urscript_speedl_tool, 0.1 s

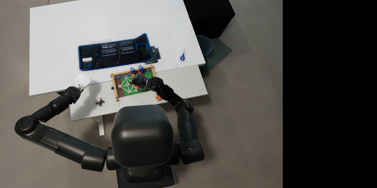R -49 1074 408, -28 94 -21, -84 -14 53, 46, tips -34 81 169, -36 146 180, -33 94 115, -52 95 113, -70 99 108. L -367 1001 389, -24 96 13, 47 0 88, 52, tips 3 83 166, 5 153 179, 14 99 112, 32 102 111, 50 107 111. Camera 1151, -1 95 31, 100 1 0

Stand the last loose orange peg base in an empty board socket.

speedl(in_tool([0.035, 0.053, 0.097, 0.01, 0.43, 0.23]), a=5) # right
rq_move(255) # right
set_thumb([0.000, 0.000, 0.000]) # right
set_index([0.000, 0.000, 0.000]) # right
set_middle([0.000, 0.000, 0.000]) # right
set_ring([0.000, 0.000, 0.000]) # right
set_little([0.000, 0.000, 0.000]) # right
speedl(in_tool([0.000, 0.000, 0.000, 0.00, 0.00, 0.00]), a=5) # left
rq_move(86) # left
set_thumb([0.000, 0.000, 0.000]) # left
set_index([0.000, 0.000, 0.000]) # left
set_middle([0.000, 0.000, 0.000]) # left
set_ring([0.000, 0.000, 0.000]) # left
set_little([0.000, 0.000, 0.000]) # left
